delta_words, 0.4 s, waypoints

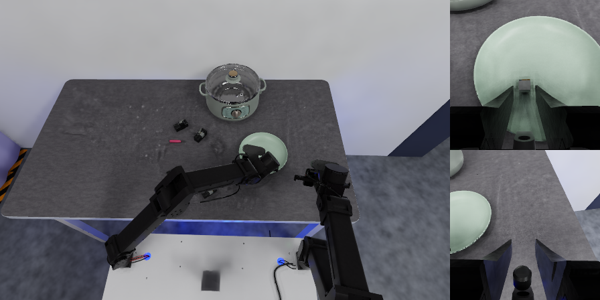R 319 801 389, 15 65 75, 98 0 -20, 31. L 118 897 489, 15 71 69, 98 0 -21, 30. Camera 926, 0 86 52, 100 1 0

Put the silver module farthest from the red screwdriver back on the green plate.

R left 6 near 1 ccw 1 open 1 L left 53 up 37 near 26 tipaway 1 ccw 1 open 2
